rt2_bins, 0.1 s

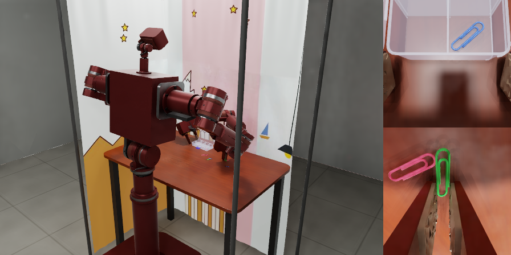R 484 -136 14, 7 18 -98, -93 37 0, 6. L 559 160 21, -2 -53 -85, -100 9 -3, 64. Camera -1024 -1142 861, 72 60 -34, 64 -77 0

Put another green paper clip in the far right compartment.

0 128 128 130 128 128 128 243 128 128 128 128 128 128 78
